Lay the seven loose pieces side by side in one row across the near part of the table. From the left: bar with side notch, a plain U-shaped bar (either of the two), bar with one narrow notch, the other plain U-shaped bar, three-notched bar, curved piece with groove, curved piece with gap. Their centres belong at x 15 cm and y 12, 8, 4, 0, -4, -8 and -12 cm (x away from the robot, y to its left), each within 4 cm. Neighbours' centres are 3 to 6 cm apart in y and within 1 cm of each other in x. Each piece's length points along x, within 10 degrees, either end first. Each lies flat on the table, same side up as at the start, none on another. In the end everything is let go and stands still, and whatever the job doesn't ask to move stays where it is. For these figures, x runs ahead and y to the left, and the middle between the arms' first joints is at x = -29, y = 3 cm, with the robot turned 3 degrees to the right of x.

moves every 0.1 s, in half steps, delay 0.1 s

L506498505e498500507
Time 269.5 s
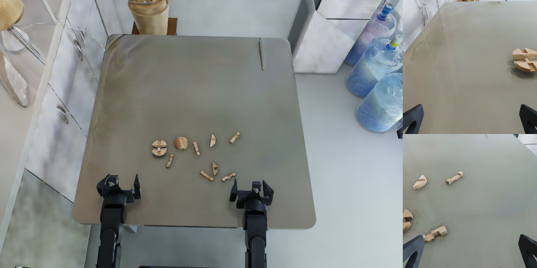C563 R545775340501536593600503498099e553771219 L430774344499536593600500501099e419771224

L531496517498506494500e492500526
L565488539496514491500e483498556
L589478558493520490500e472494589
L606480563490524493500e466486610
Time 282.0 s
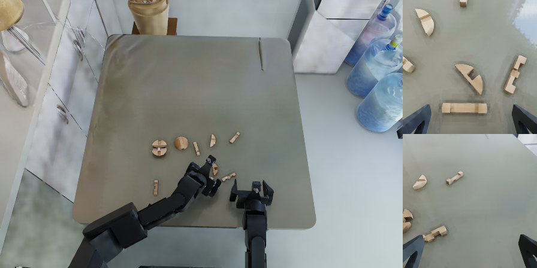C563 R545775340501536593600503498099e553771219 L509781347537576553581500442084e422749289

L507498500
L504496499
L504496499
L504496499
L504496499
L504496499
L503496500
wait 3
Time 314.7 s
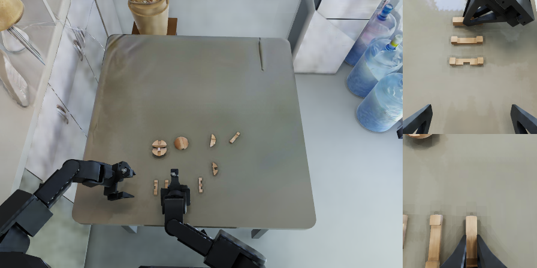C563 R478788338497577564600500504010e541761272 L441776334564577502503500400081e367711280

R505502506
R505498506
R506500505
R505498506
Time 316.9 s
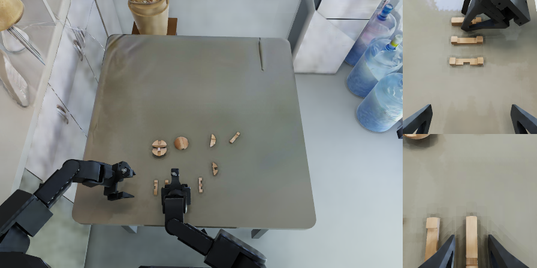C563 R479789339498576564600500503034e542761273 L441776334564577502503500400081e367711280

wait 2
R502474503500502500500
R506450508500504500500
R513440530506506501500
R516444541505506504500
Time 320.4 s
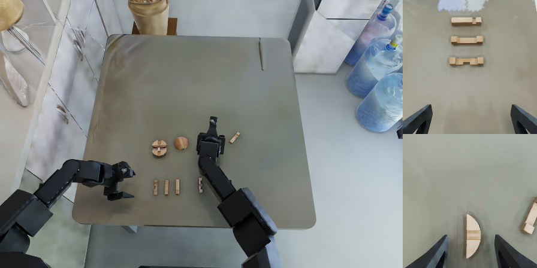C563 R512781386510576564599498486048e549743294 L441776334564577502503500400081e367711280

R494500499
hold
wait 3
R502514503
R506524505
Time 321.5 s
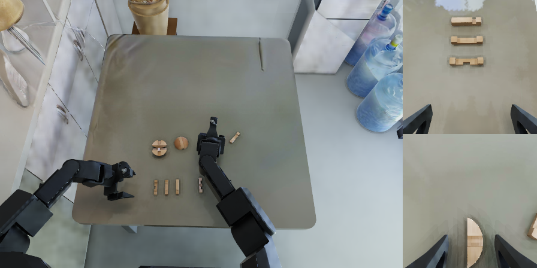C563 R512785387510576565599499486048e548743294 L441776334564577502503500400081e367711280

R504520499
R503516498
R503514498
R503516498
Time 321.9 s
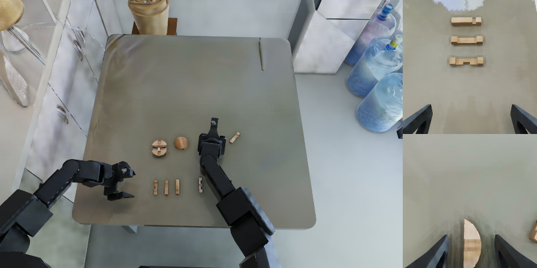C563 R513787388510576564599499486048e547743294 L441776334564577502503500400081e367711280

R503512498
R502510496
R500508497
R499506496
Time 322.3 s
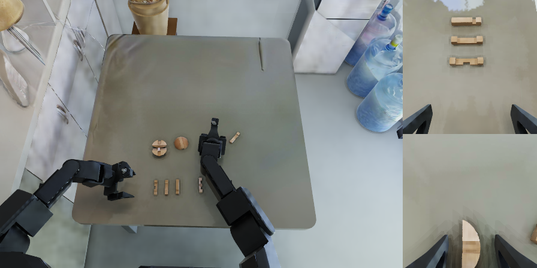C563 R514788388510576564599499486048e547744294 L441776334564577502503500400081e367711280

R499506496
R500504497
R499504496
R500504497
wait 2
R500502497498500501462
R499502498498500501462
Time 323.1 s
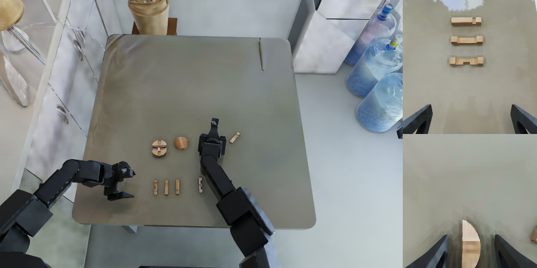C563 R514789388510576564599499486042e547744294 L441776334564577502503500400081e367711280

R500502500500500500475
R500500500500500500494
R502502499500500500493
R502502499500500500493
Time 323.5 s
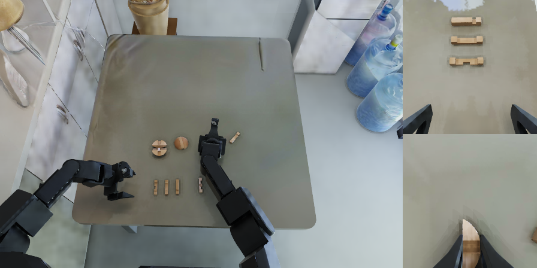C563 R513789388510576564599499486017e547744294 L441776334564577502503500400081e367711280

R504476502
R506452508500496500490
R502444486502494499490
R509440466508494497504
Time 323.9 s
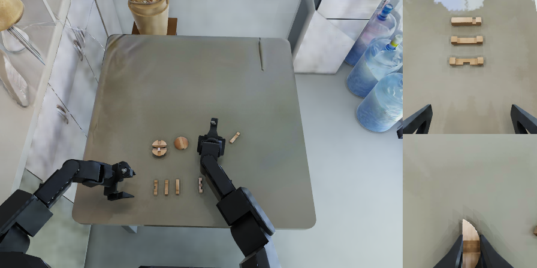C563 R513786386508579561599500487017e549744292 L441776334564577502503500400081e367711280

R499456443509492498500
R490488422504490499490
R492500428502490499490
R497492434504492499504
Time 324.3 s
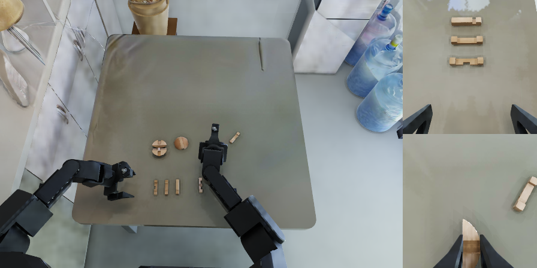C563 R513782373506578562600500491017e557748286 L441776334564577502503500400081e367711280

R502484433504494499500
R496492432503492500490
R495496431504492499490
R498494428504494499504
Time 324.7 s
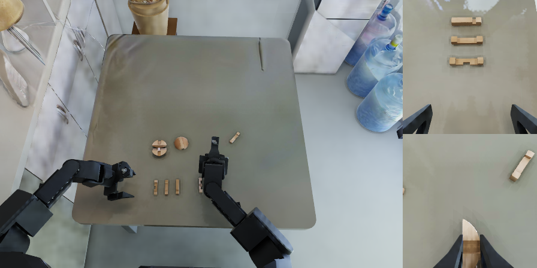C563 R513780362504577564600500493017e562752279 L441776334564577502503500400081e367711280

R498494431502492499500
R498500431502492499490
R499502436503494500490
R498506441500494500504
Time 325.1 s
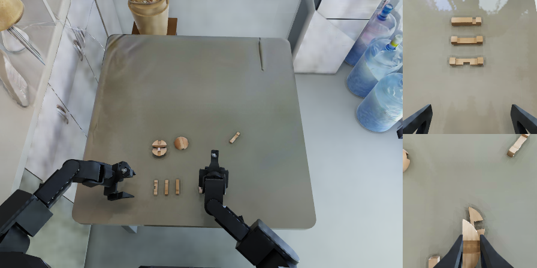C563 R512781351502577564600500496017e566755273 L441776334564577502503500400081e367711280

R499514453502494499500
R501514469504494499490
R503520470502494499490
R503514478499496498504
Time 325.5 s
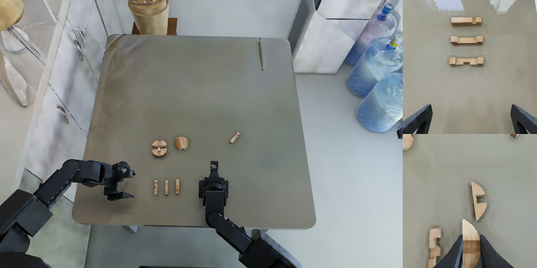C563 R512784342500576565600500500017e568757267 L441776334564577502503500400081e367711280

R503512488499496498500
R502510496502496499490
R504516495
R507522492499496498504
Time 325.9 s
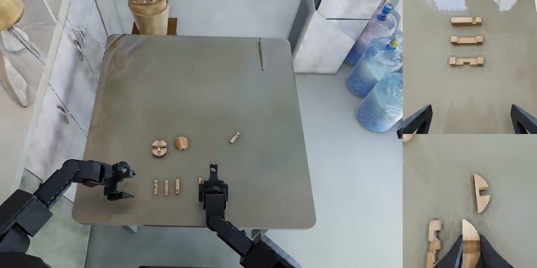C563 R511785341499576565600501502017e569758265 L441776334564577502503500400081e367711280

R506516495
R512518496498500497490
R512518499
R510518497498502497504
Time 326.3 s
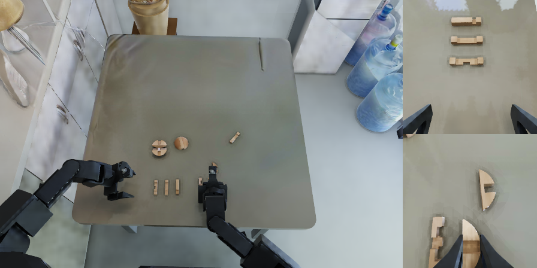C563 R510787341496576565600501504017e569758264 L441776334564577502503500400081e367711280

R510514497
R509510498499500498490
R509508498
R510508497498502497504
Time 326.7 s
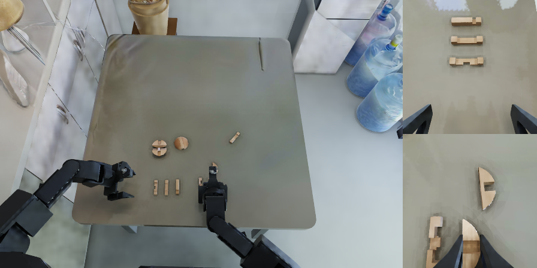C563 R510788341496576565600501504017e569759264 L441776334564577502503500400081e367711280

R510508497
R508506501500500497490
R506504501
R503504498499500498504
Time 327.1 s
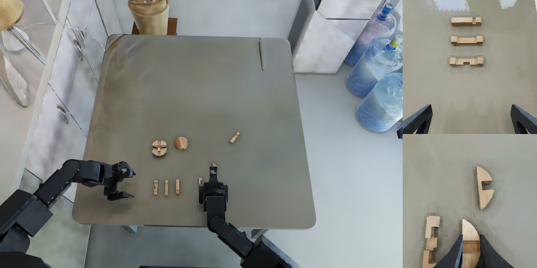C563 R512788341498576565600500504017e570759264 L441776334564577502503500400081e367711280

R500502497
R499502498500500500490
hold
R500500500500500500504
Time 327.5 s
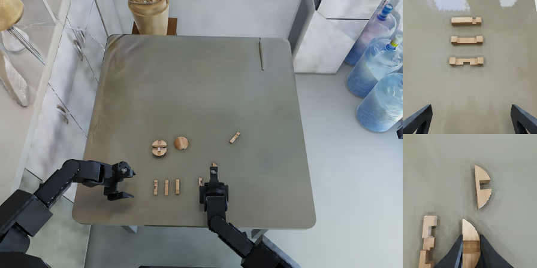C563 R512789340498576565600500503017e570758263 L441776334564577502503500400081e367711280

R500500500500500500527
R500500500500500500527
R500500500500500500519
hold
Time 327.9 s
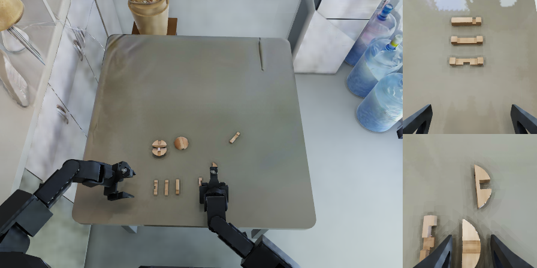C563 R512789340498576565600500503041e570758263 L441776334564577502503500400081e367711280

hold
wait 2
R502474503
R506450508
R500440536506494501500
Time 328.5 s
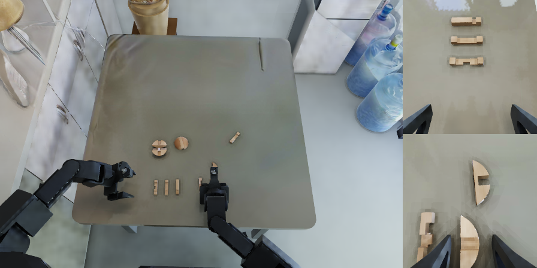C563 R513789339499579561600499502043e570758265 L441776334564577502503500400081e367711280

R492436559511490501500
R489448559507494502500
R495470546504496502505
R497488542503498500505
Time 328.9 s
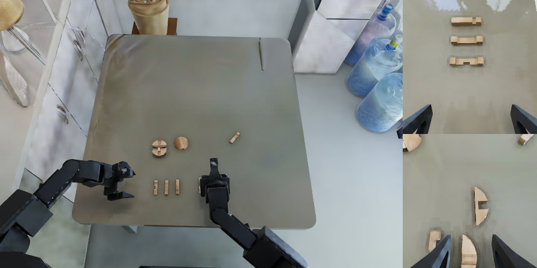C563 R512782347495577563600500508044e571755270 L441776334564577502503500400081e367711280

R501492537
R494488535504498502500
R489484531504496502500
R489484529
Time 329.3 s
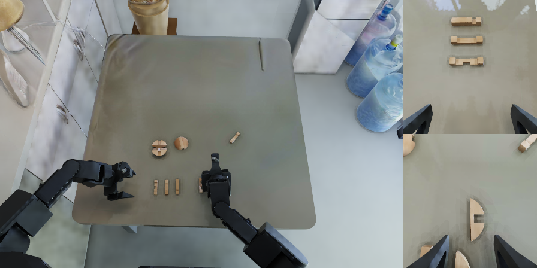C563 R513783350496578563600498509047e571753271 L441776334564577502503500400081e367711280

R490482530
R489482531
R488482527505498504500
R489482521
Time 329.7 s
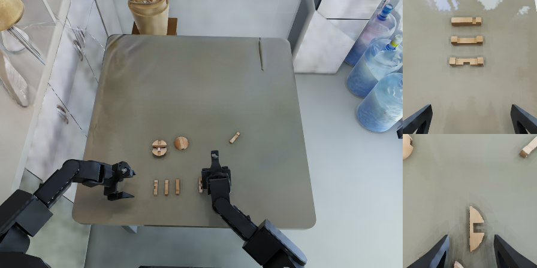C563 R513784354495577563600498510047e571753273 L441776334564577502503500400081e367711280

R491482514
R490482513
R490482513
R490482513
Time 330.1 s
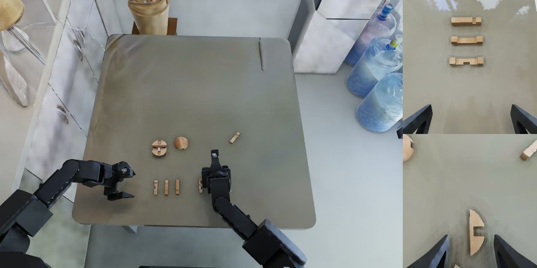C563 R513784354495577563599498510047e571753273 L441776334564577502503500400081e367711280

R491484512
R495490506
R497496502
hold
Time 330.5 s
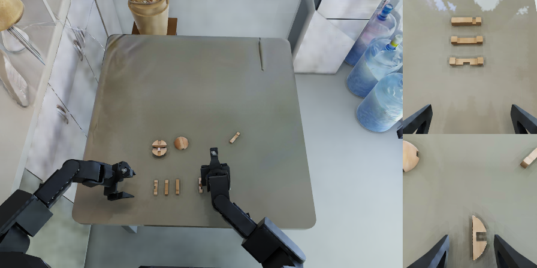C563 R512782355494576564599499510047e570752274 L441776334564577502503500400081e367711280

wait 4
R504512502
R509522506
R515530503
R510524497
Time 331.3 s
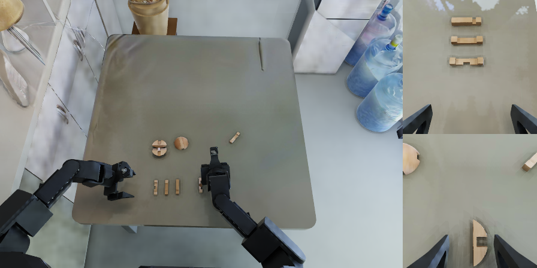C563 R513783357493575565599500511047e570752274 L441776334564577502503500400081e367711280

R509524496
R508524494
R511530494
R510530493
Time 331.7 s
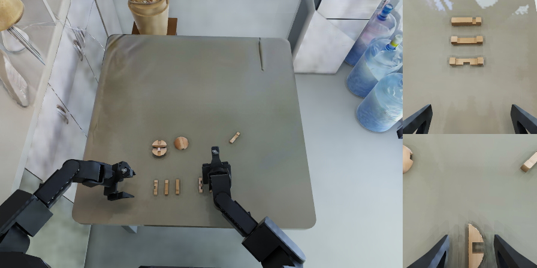C563 R513784358493575566599499511047e570752274 L441776334564577502503500400081e367711280

R509528488
R506528488
R506530488
R505528486494502499500
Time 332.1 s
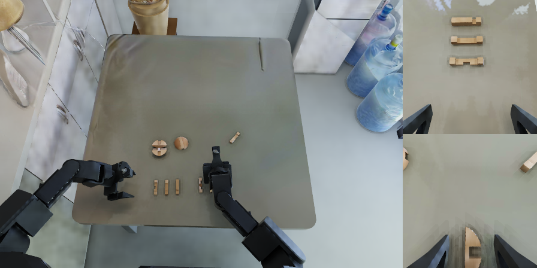C563 R514786359494575566599499511047e570752274 L441776334564577502503500400081e367711280

R503524485494502499500
R501518484
R502518486
R502518486
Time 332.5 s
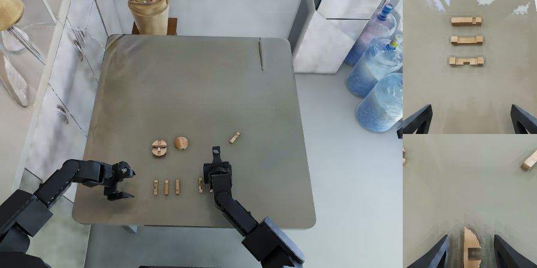C563 R514787359494575566599499510047e570753274 L441776334564577502503500400081e367711280

R501514489
R501508494
hold
hold
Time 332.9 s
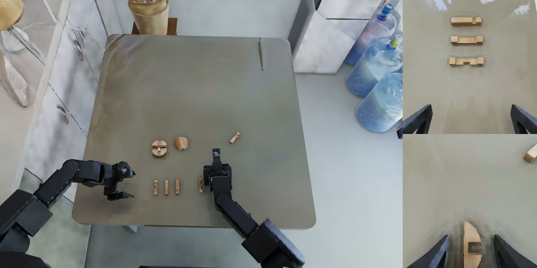C563 R514789358494576565600499510047e570753273 L441776334564577502503500400081e367711280

R502502499500500500463
R502502499500498500463
R502500499500500500476
R503500500500500500493
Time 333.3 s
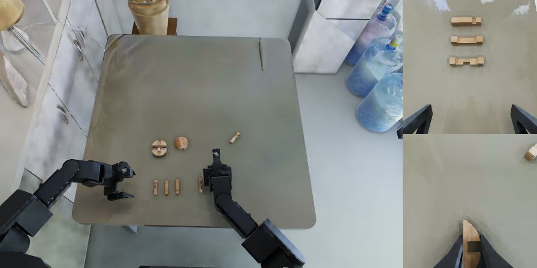C563 R514789358494576564599499510017e570753273 L441776334564577502503500400081e367711280

R501500502500500500493
R503500500500500500493
R505474504
R509450508
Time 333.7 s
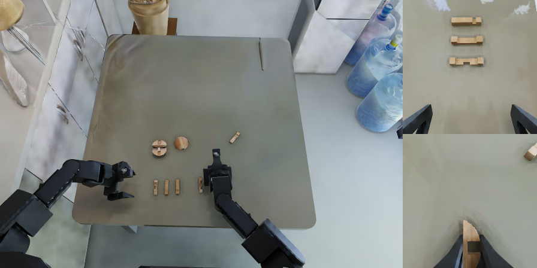C563 R515789357494577564600500510017e570753273 L441776334564577502503500400081e367711280

R513444485503502500490
R522442463507504500490
R519454443507502500490
R505478448
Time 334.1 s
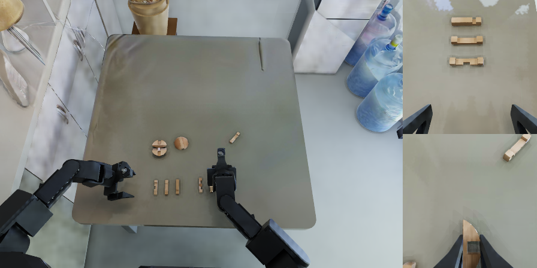C563 R519782353498577564600499505017e573752271 L441776334564577502503500400081e367711280

R503502455
R509506466504500502490
R516514462
R513512467500502500490
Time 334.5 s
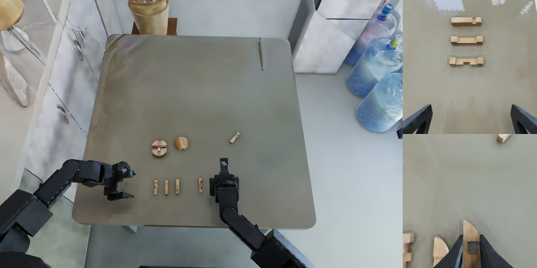C563 R521785344497577563600500504017e577754265 L441776334564577502503500400081e367711280

R509502478
R503500490
R501506494
R502510496
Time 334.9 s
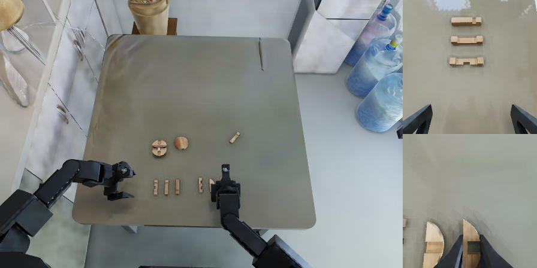C563 R522786341498577564600500503017e578755261 L441776334564577502503500400081e367711280

R502512499
R502508499
R503512498
R502514499
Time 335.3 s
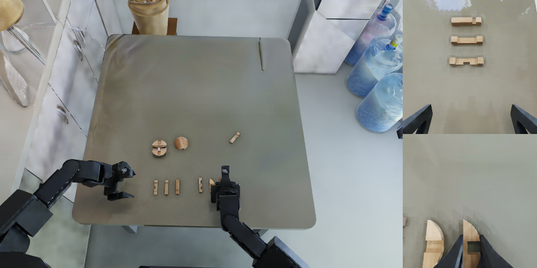C563 R522787341497576565600500504017e578756261 L441776334564577502503500400081e367711280

R502510499
R503506500
hold
hold
